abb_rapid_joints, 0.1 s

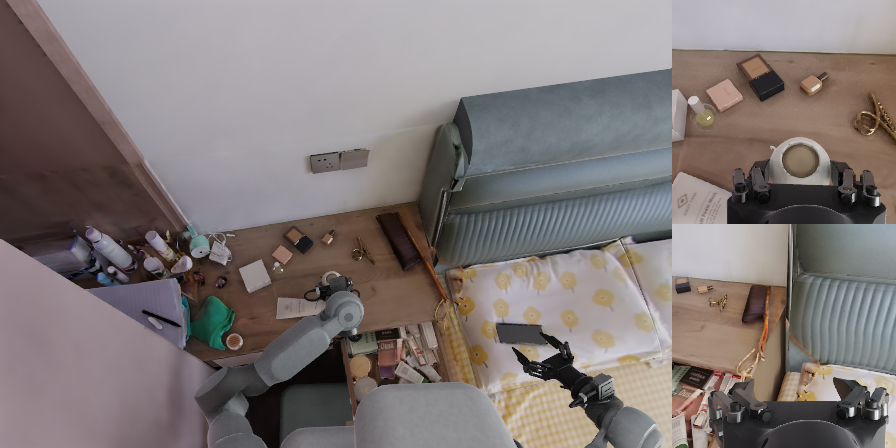R joints 82 -73 -85 116 5 -29 -79, 291 -452 199, 74 32 -59, 39 -92 -1, 89. L joints 31 -70 26 -98 -88 25 -85, 520 63 86, 60 13 -79, 21 -98 0, 65. Camera 63 53 1361, 46 -1 -89, -3 -100 -1
T_ROB_R: MoveAbsJ [82.2,-73.4,-85.5,115.6,4.6,-28.8,-79.1], vmax, fine, tool0;
T_ROB_R: g_MoveTo 89.4;
T_ROB_L: MoveAbsJ [30.9,-70.0,26.4,-98.0,-88.1,24.6,-84.7], vmax, fine, tool0;
T_ROB_L: g_MoveTo 64.9;

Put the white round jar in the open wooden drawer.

T_ROB_L: MoveAbsJ [31.2,-68.2,30.0,-102.6,-88.4,25.3,-84.2], vmax, fine, tool0;
T_ROB_L: g_MoveTo 58.0;
